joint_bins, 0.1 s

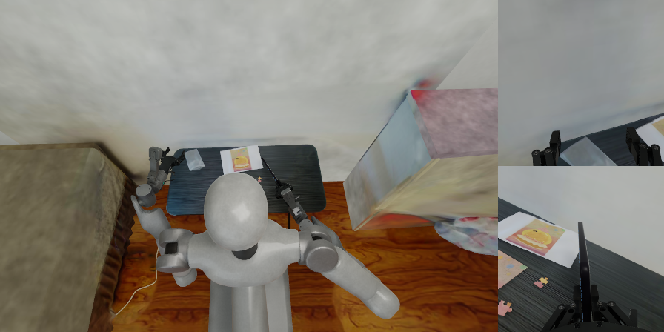R joints -40 46 -14 -125 9 -6 -14, 356 -153 94, 90 41 -16, 44 -84 31, 9. L joints 4 11 -31 -126 -2 49 -47, 461 324 226, 93 -25 -26, -26 -97 3, 70. Camera -146 -24 1228, 47 1 -88, -1 -100 -2

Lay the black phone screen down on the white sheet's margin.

144 123 114 129 101 153 127 0 128 128 128 128 128 128 128 255
